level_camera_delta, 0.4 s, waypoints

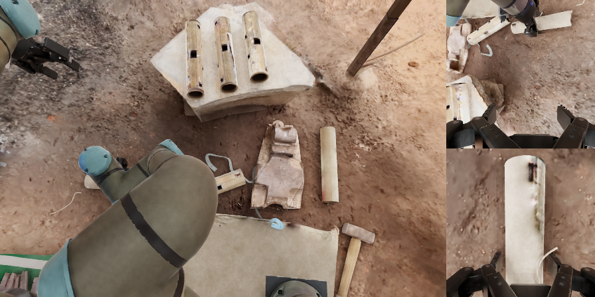R -381 945 197, -13 99 1, -4 0 -100, 70. L -452 625 447, 42 91 0, -91 42 0, 87. Camera 796, -2 94 33, 100 2 0

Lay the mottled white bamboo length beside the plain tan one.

R503487500500500500517 L500500500500500500501
